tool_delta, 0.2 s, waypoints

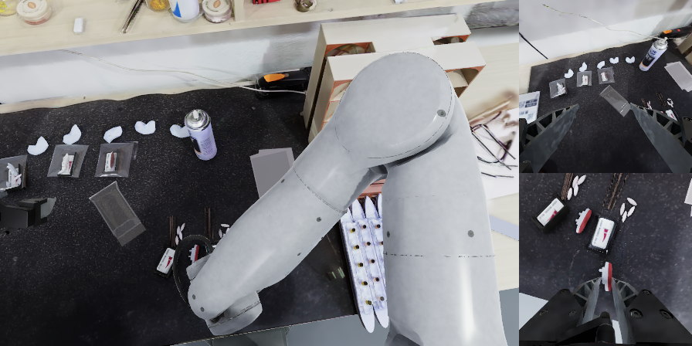R -64 732 87, -5 99 13, 91 -1 42, 16. L -382 533 199, 4 83 55, 99 3 -11, 83. Camera 769, 0 90 43, 100 0 0

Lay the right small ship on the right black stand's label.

R502502496500500500494
